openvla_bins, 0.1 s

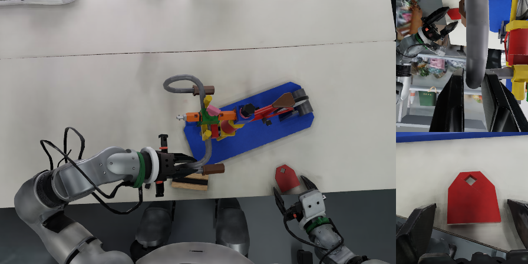R 231 134 834, -31 -66 68, 92 -39 4, 70. L -11 66 654, 80 5 60, -11 -97 23, 12. Camera 862, -1 -15 -99

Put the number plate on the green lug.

128 128 128 128 128 128 221 128 128 128 128 128 128 0
